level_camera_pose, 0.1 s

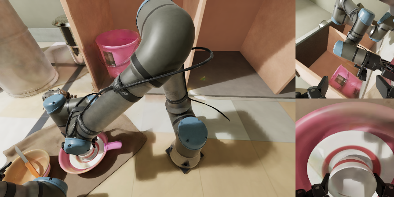R -331 660 285, 8 99 -15, 88 0 48, 78. L -533 460 186, 75 -18 64, 47 82 -32, 87. Camera 692, -2 72 69, 100 3 0
R417665321508599485588500548078 L367615296575482564547582468087

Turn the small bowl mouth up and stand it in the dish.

R417665321508599485588500548043 L367615297575482564547582468088
